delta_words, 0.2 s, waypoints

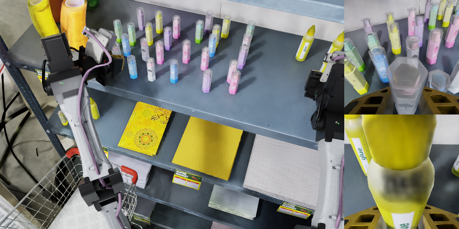R 405 688 608, 26 36 90, 96 0 -28, 28. L -149 660 654, 60 33 73, 77 4 -64, 23. Camera 1124, 0 82 57, 100 0 0

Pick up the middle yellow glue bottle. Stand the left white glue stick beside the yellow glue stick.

R left 3 up 20 near 10 tipaway 0 close 9 L left 6 up 4 away 2 tipnear 3 tipright 1 close 10
